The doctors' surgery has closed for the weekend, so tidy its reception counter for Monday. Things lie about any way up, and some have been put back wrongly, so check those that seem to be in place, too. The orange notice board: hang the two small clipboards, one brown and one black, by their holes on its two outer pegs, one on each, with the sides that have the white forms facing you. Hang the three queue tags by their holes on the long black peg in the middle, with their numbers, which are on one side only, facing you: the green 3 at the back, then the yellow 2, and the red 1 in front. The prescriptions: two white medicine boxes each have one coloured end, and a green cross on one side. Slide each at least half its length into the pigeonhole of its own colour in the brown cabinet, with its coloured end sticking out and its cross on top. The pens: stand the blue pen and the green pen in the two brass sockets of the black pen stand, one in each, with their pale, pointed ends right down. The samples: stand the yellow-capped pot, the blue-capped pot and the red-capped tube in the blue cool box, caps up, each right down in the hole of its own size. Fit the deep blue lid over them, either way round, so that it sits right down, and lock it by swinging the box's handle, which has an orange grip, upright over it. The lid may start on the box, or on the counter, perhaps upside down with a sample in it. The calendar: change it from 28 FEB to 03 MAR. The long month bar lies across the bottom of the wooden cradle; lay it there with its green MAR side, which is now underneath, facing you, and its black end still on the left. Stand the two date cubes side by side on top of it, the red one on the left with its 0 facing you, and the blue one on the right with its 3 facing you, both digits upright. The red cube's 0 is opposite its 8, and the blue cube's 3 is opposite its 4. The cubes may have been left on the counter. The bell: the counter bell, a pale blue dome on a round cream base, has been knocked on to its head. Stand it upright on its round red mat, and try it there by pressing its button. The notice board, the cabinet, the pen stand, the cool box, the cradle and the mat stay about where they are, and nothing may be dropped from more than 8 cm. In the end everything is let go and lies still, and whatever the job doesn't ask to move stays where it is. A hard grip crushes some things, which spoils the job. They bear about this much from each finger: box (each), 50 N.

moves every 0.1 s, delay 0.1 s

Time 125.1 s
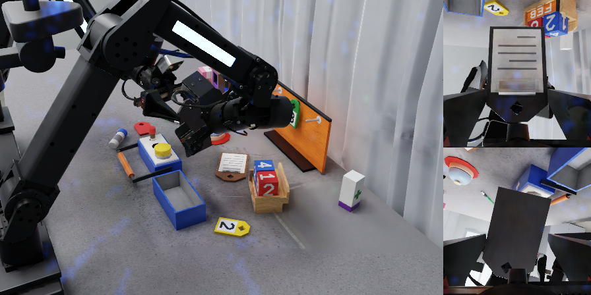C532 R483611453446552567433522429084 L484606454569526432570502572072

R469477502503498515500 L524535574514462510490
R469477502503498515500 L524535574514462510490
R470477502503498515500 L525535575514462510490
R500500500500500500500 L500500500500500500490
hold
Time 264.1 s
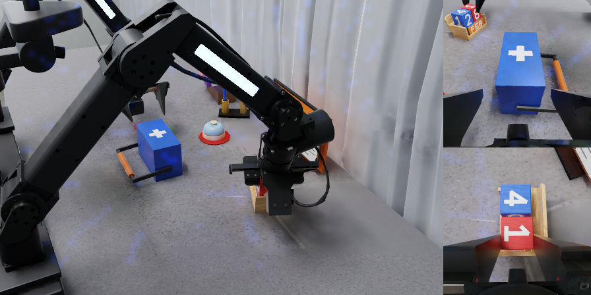C532 R522635435497586551600499506040 L452627493538552423410499455082

R498497501500500500490 L487520531517500509485
R498497501 L491515522513500507491
R499490501 L493515523513500507500
R499483501 L492519528516499508500
R499484501 L493516523513499507500
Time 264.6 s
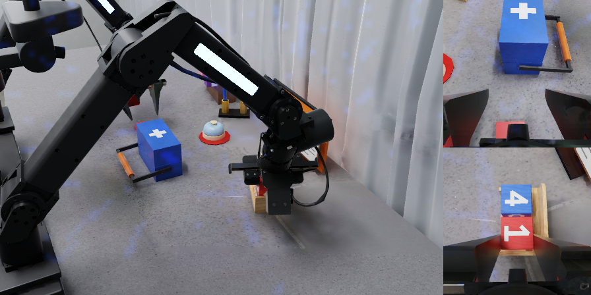C532 R522634435497587550600500506040 L448634505531571436410499456068

R499486501 L492516524513499507500
R498487501500498499490 L492518527514499508500
R497481502499494495490 L493517525514499507500
R496475502499491491490 L494513520511499506500
R493474502498487487490 L497507511506499503500
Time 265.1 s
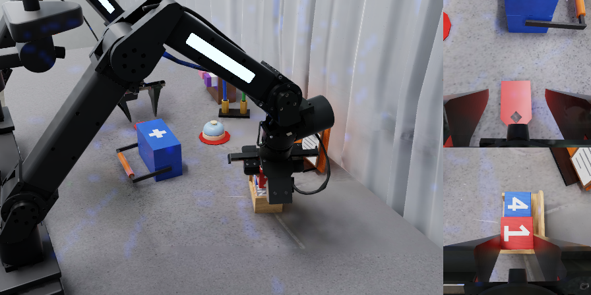C532 R522628436499587549599496509040 L445641515524584452411500455068

R491477501497485486490 L498503505503499502500
R492479502497484484490 L499501503
R493478502497483483490 L498501502
R494478502497483483490 L499501502
R494477502497483483490 L499501502
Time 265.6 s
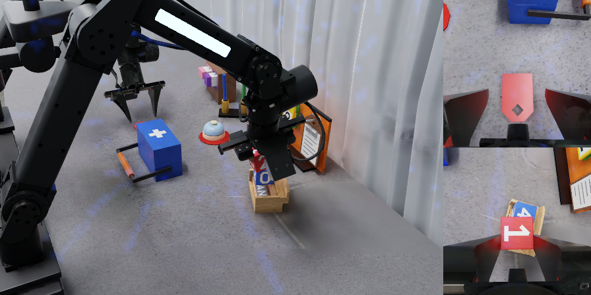C532 R517618436507589546592477532040 L445642517523586455411500455068

R493479501497483483490
R494479502497483482490
R495483502496484482490
R495487503496484481490
R495495502495484481490
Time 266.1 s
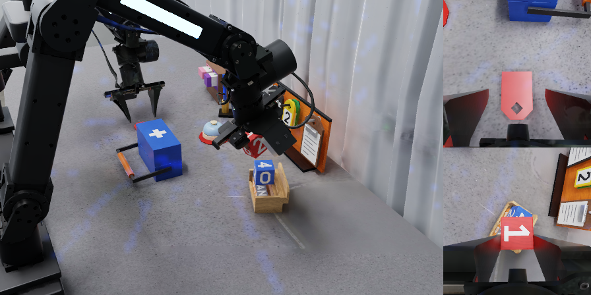C532 R513610436517588544573459554040 L444643517522587455411499454068

R495500503494485481490
R496505503493485481490
R496508503493485480490
R497509503493486480490
R498508504493486480490
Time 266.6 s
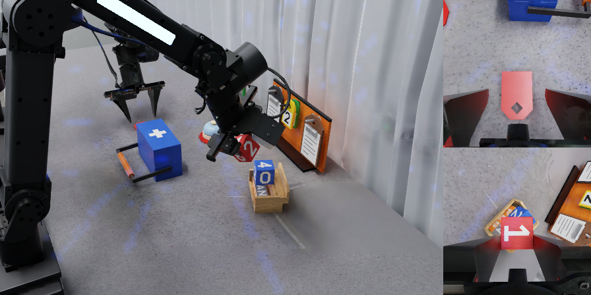C532 R508615437530587539547451573040 L444643517522587456411499454068

R499507505493486480490
R498507504493486479490
R498507504493486479490
R498507505494486479490
R499506505494486479490
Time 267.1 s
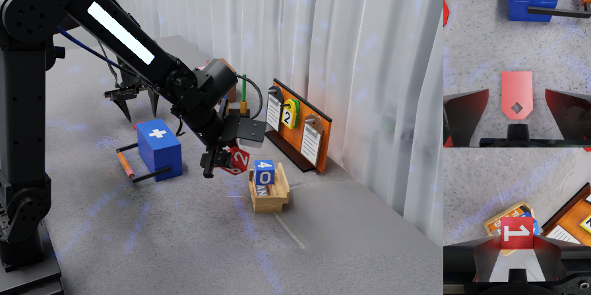C532 R504623437544582536517453587040 L444643517522587456411499454068

R498506505494486480490
R499505506494486480490
R498507505493486480490
R497507505493486479490
R497506506494486479490
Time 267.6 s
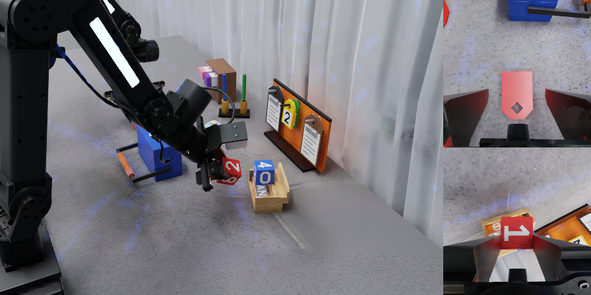C532 R500630437556574537486463592040 L444643517522587456411499454068

R497505506494486479490
R498505506494487479490
R497505506494487479490
R496504506494486480490
R496502506495486480490
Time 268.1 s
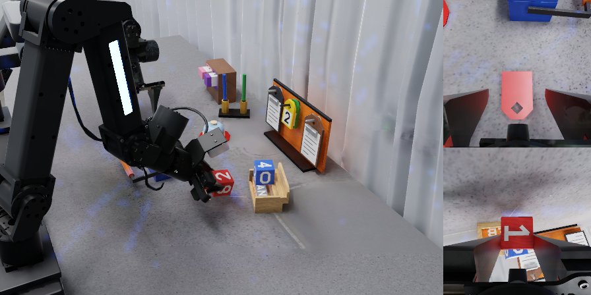C532 R496638438566563542460483590040 L444643517522587456411499454068

R496501506495487481490
R498498505497491485490
R500494505499494488490
R501497504501497492490
R501500503501498495490
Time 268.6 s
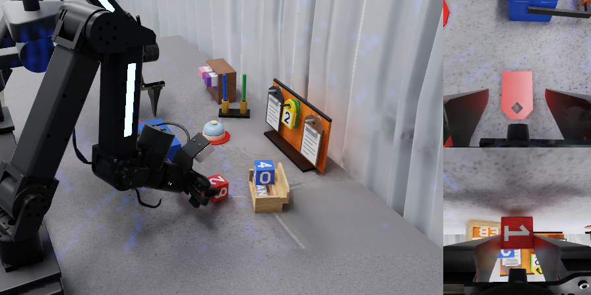C532 R494641439571553547445499584040 L444643517522587456411499454068

R501501502502499497490
R502497503502499498490
R502498503
R501500503
R501501502
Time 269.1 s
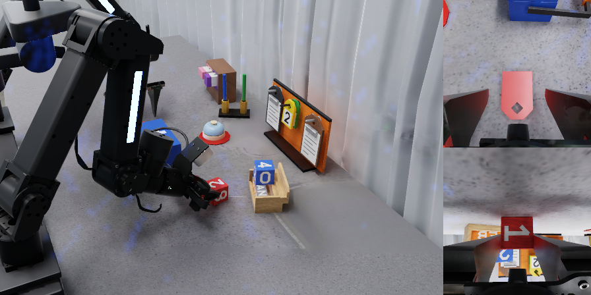C532 R494644439571552548444500583040 L444643517522587456411499454068

R501500502
R500502501
R499501501
R498501500
R498501500
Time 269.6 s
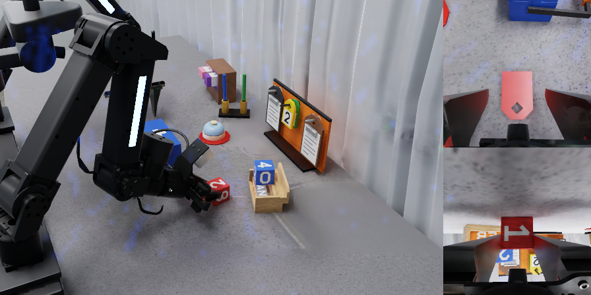C532 R495644440572550548445499583040 L444643517522587456411499454068

R498501500
R498502500
R498501500
R498501499
R498501499
R499501499
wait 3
L500502498
L501505497
L501507496
L501508496
L501509495
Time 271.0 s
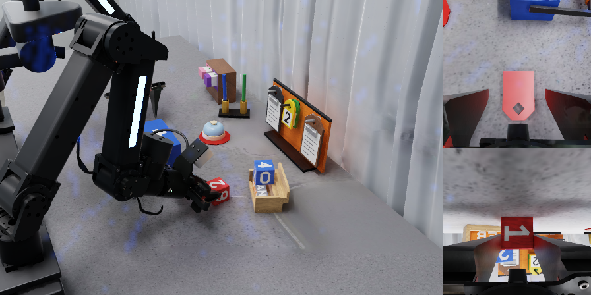C532 R495644440572550549444500583040 L445644517523587456411500454068

L501509495
L501509495
L501508495
L501508495
L501508495
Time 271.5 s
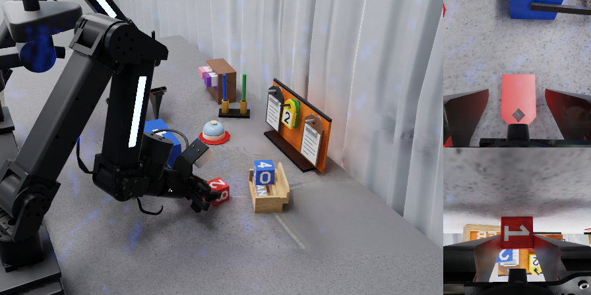C532 R495644440572550549444500583040 L446647516523587456411500454068

L500507496
L500505497
L499504498
L499504498
L499505498
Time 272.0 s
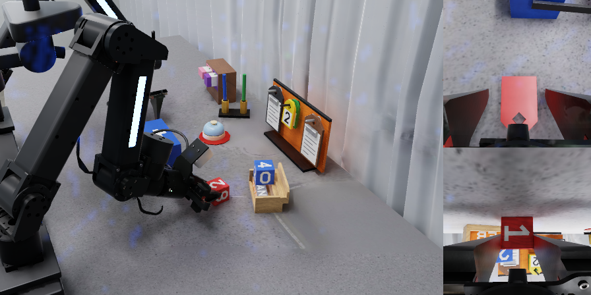C532 R495644440572550549444500583040 L446648515523587456411500454068

L499505498
L499503498
L499502498
L499502498
L499502498
L499502498
L499501498
L499501499
hold
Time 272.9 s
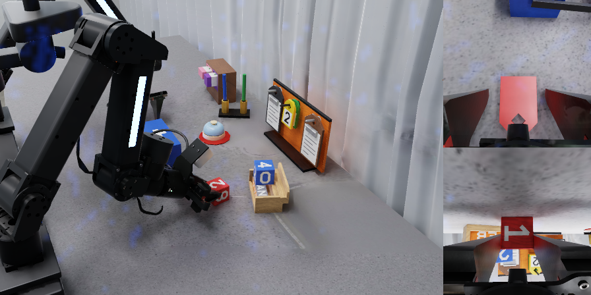C532 R495644440572550549444500583040 L446649515523587456411500454068

hold
R500500500500500500518
R500500500500500500518 L499500500
R499498500501500499513 L499500500500501500466
R501493502502500498500 L499501499500500500466
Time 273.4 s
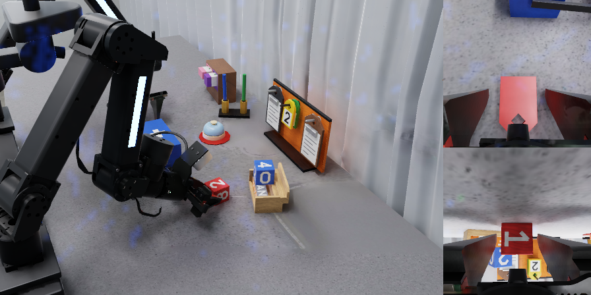C532 R494646439570552548443500582056 L446649514523587456411500454062

R496490498502501498500 L500501500500500500478
R491486494 L500500501500500500491
R489480493501499497500 L500500501500500501491
R491475495500497496500 L500500500500500501491
R500473502496492494500 L500497500
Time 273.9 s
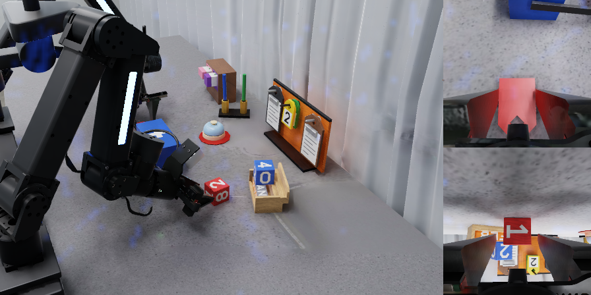C532 R489642436570552548442501582056 L446649514523586455411499454043

R506473507491487493500 L500493501
R511473511489484492500 L500483500501501500490
R512474512487483492500 L501474499501501498490
R513475512487482491500 L508472496502505493490
R513476511488481491500 L511478493504508491490
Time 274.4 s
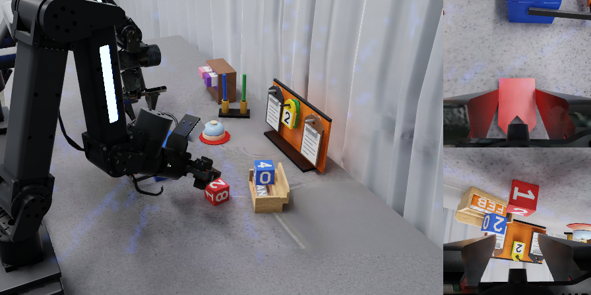C532 R493629439565553554429520567056 L446644514522587457411501455043

R512480511489481490500 L514484490506511487490
R512481513490481489500 L517487491508513484490
R513483514491481487500 L520489492509514483490
R515484514492482486500 L521489491509514482490
R515485514493482486500 L521488491509514482490
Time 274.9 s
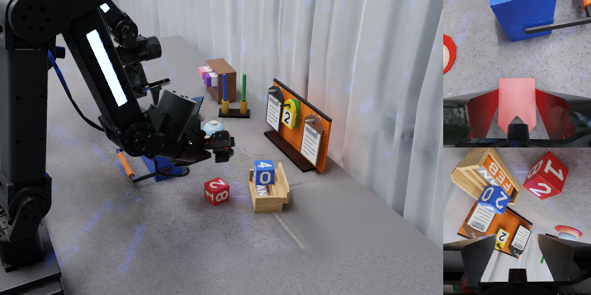C532 R499622443557554562418541540056 L451640510530587462406521472043

R514486514493481486500 L521487491509515482490
R514485514493481487500 L522487491509515482490
R514486514493481487500 L522487490509515481490
R514486514493481487500 L522487490509515481490
R513487513493481487500 L522486491509515481490
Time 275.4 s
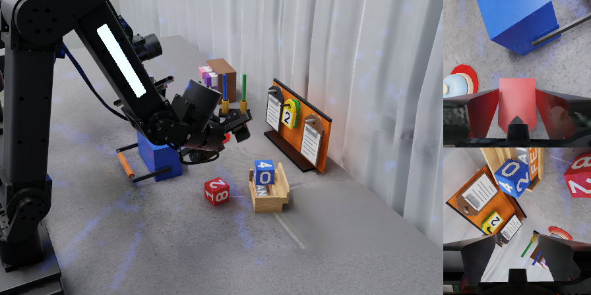C532 R506617448548552570421560510056 L457637505542584466410543497043

R513487513493481486500 L522485491509515481490
R513487513493481486500 L522485490509515481490
R512487513494482487500 L522485490510515481490
R511487512494482488500 L522485490510516481490
R508491509496487492500 L522484490510516481490
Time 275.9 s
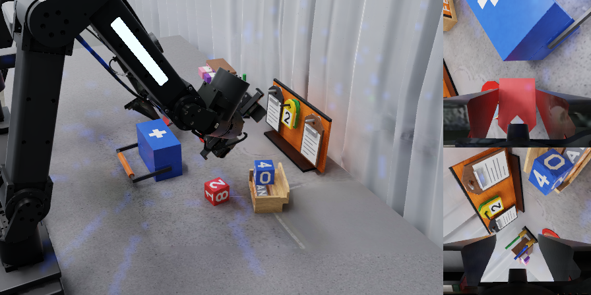C532 R512612453538553576435574481056 L465635501553578468424561523043

R505493507498491495500 L522484489509516481490
R502496505500495497500 L521484488509516481490
R501495504501497498500 L520485488509516481490
R501495503 L519486489509515482490
R501495503 L517487491508513484490
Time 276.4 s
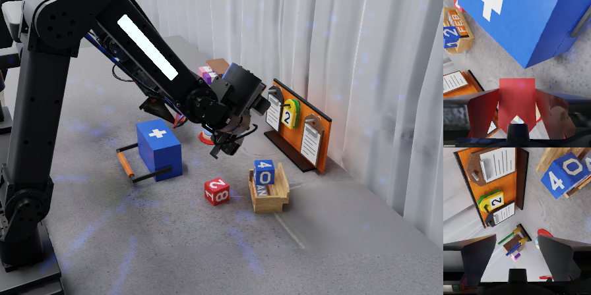C532 R514611454534554577442577472056 L472631496563569465447571546043

R502495503 L515488492506511486490
R502495503 L510490494504508490490
R501496502 L509490494503507491490
R501497502 L510489494503507491490
R501498501 L511489493504508490490
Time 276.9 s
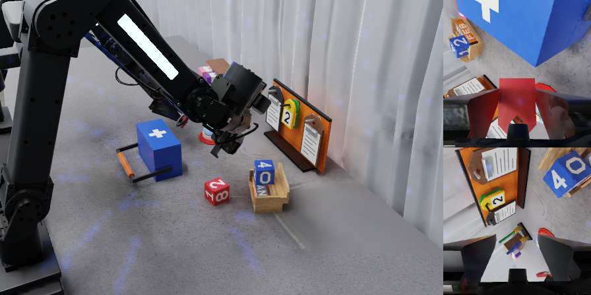C532 R514610455533553578443577472056 L476630494567564463462573557043

L511489493504508489490
L511488494503508489490
L508489496502506492490
L506491497501504495490
L506491498500503495490
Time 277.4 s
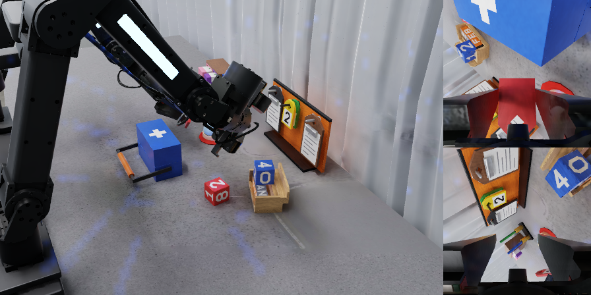C532 R514610455533553578443577472056 L478629492570560461472573563043

L505492498500503496490
L504491498500503496490
L504491498500502496490
L503493499500501497490
L503494500
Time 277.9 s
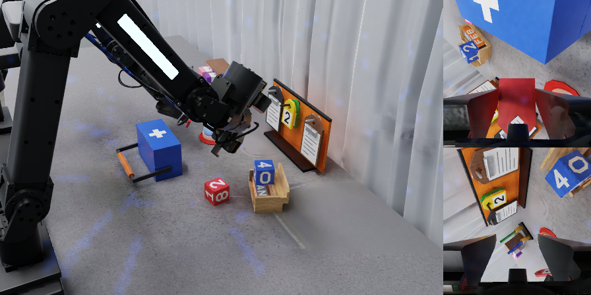C532 R514610455533553578443577472056 L479628492570559460475573563043

L502497500
L501498500
hold
L506497496503505494490
L511495492507510489490
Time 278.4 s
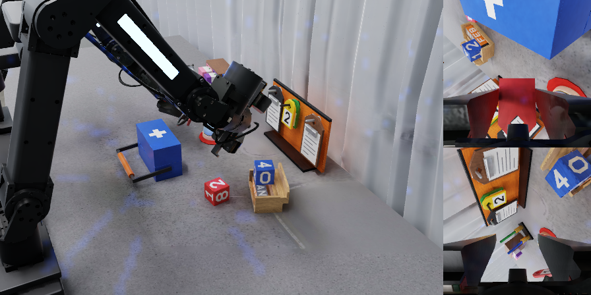C532 R514610455533553578443577472056 L479627492571558459477573564043

L514494489509514486490
L514494488510514485490
L514495488510514485490
L514495488510514485490
L514495488510514486490
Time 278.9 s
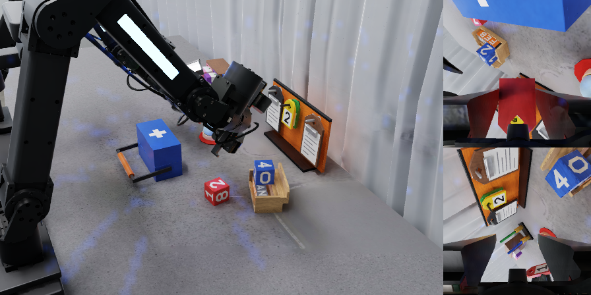C532 R514610455533553578443577472056 L486623487574547452507565575043

L514495489510514486490
L513495488510514485490
L512496488510514485490
L513496488509514486490
L513496488509514486490
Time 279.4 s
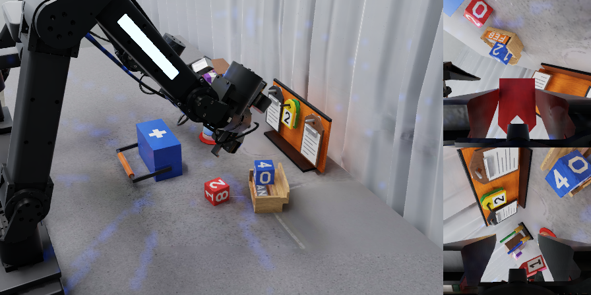C532 R514610455533553578443577472056 L493620482573538443537548579043

L512497488509514486490
L511499487510514486490
L511500487510513486490
L511501487509512485490
L511502488508510484490
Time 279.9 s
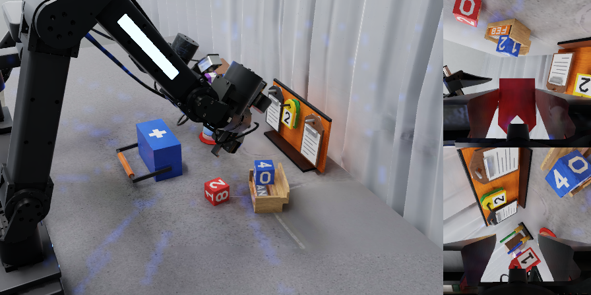C532 R514610455533553578443577472056 L500617477568530433563523574043

L512503488508509483490
L513503488509509483490
L512503488509509483490
L512503489508509482490
L512504489508508482490
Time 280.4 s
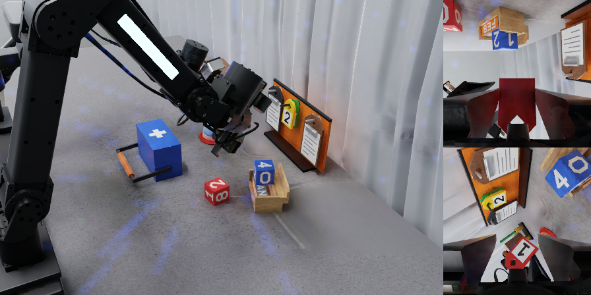C532 R514610455533553578443577472056 L507616472565521427575493566043

L512505489508508482490
L512505488508508483490
L511505488508508483490
L511505488508508483490
L511506488508508483490
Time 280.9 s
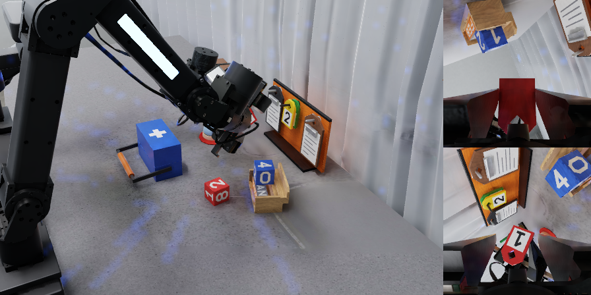C532 R514610455533553578443577472056 L513616467561512421576462553043

L511507489508508484490
L511507490508507485490
L509508491507506487490
L506509492505505491490
L504510494504505494490
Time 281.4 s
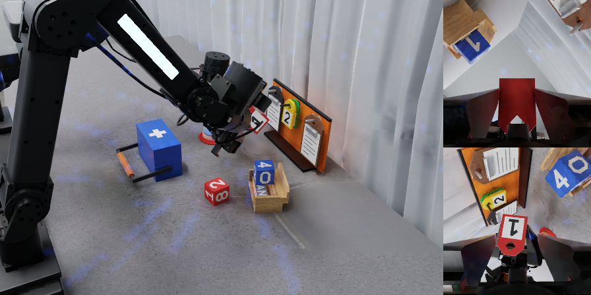C532 R514610455533553578443577472056 L519615463554506416566435538043

L504509494503504495490
L505509494503504495490
L504510494503503496490
L503510495502503497490
L502510496502502498490
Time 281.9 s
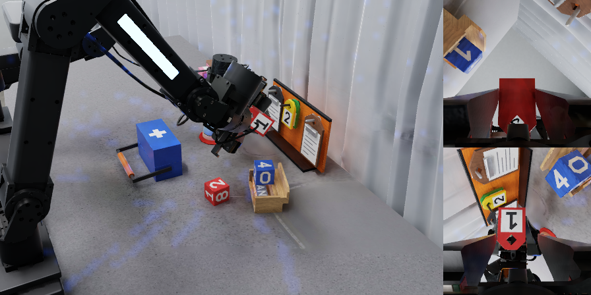C532 R514610455533553578443577472056 L522615460549504413558424529043

L500510498
L500509498500501503490
L499509499499500504490
L499510499499500504490
L499510499499500504490
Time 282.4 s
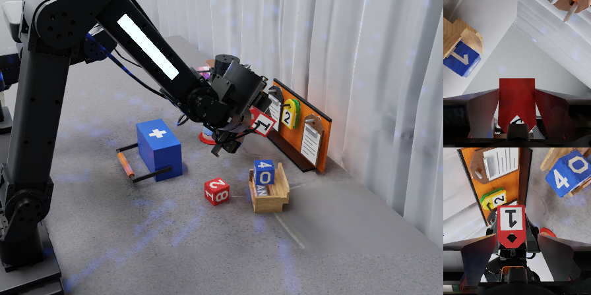C532 R514610455533553578443577472056 L522615460548504412555421527043

L499509499499500504490
L499507500499500504490
L500504500
L500502500
hold
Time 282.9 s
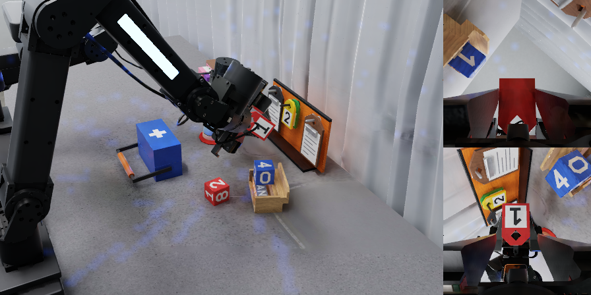C532 R514610455533553578443577472056 L522617460548504412558423527043

hold
hold
R501501503499501500505
R502502506499502499505
R504505509
R506507511
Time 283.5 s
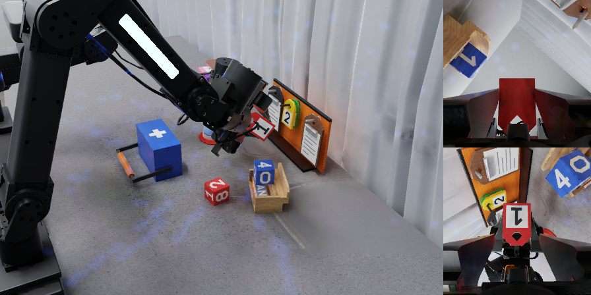C532 R514610456534553578443577472060 L522618460548505412558423527043

R507507511
R506506510
R504504507
R503502504
R503501503
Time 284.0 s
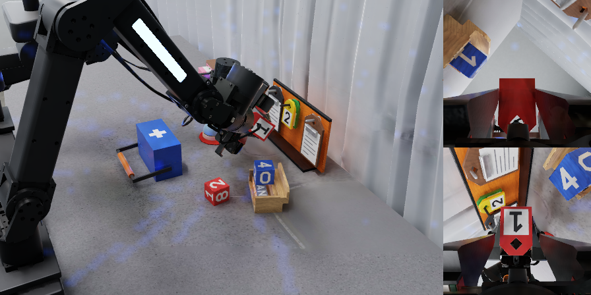C532 R516614460535553577443577473061 L522618460548505412558423527043

R502500502
R501500501500500500473
R501500501500500500473
R501500501500500500484
R501500500500500500491
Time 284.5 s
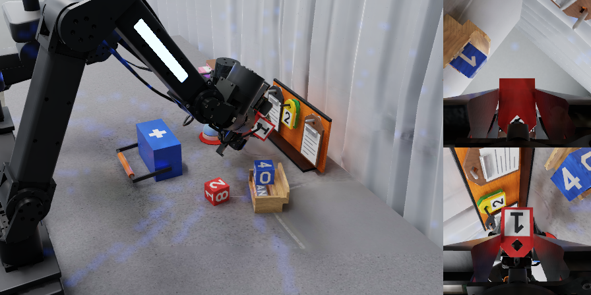C532 R517614461535553577443577473043 L522618460548505412558423528043

R501500500500500500491
R501500500500500500491
L500500499500500500514
L500500499500500500513
L500500499500500500509
hold
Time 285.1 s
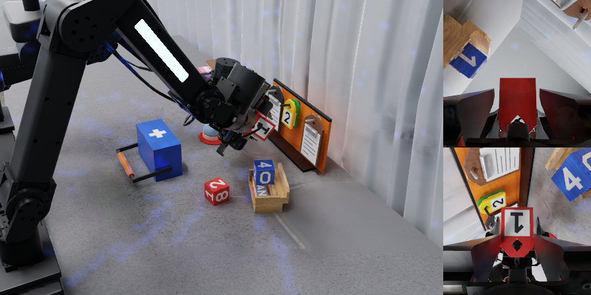C532 R517614461535553577443577473043 L522618459548505412558423528054

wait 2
L498500505
L496500508
L490496515
L486492520501499500500
L478485518501496502500
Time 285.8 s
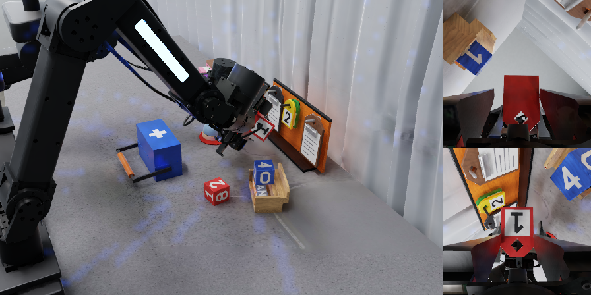C532 R517614461534553578443577472043 L519618462548505412560425528055

L473480511502494503500
R500500500 L470477504503493503500
R500500501500501500490 L469480501504492504500
L476486502504493503500
R501501502502504502490 L475491503504493504493
